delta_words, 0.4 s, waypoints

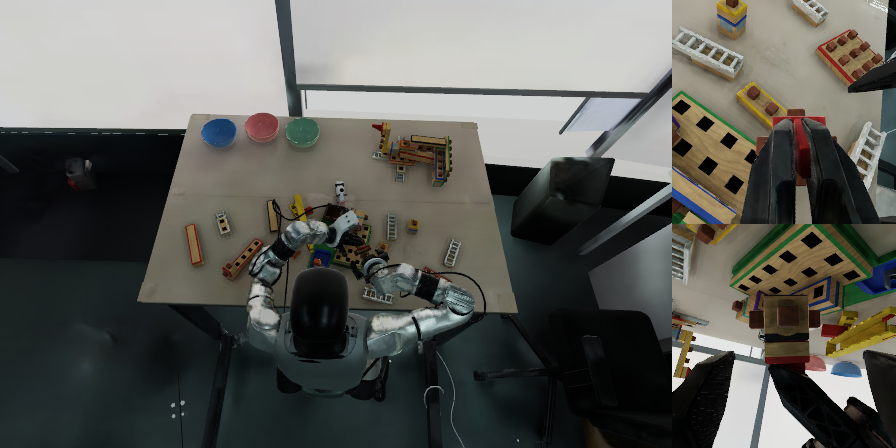R 106 992 435, -18 71 68, -90 15 -40, 73. L 96 989 482, 83 54 11, 29 -26 -92, 6. Camera 1139, 2 88 48, 100 -2 0

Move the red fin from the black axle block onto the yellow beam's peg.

R right 4 down 9 away 12 cw 2 tipright 2 open 2 L right 4 up 5 away 3 tipnear 1 tipright 1 close 6
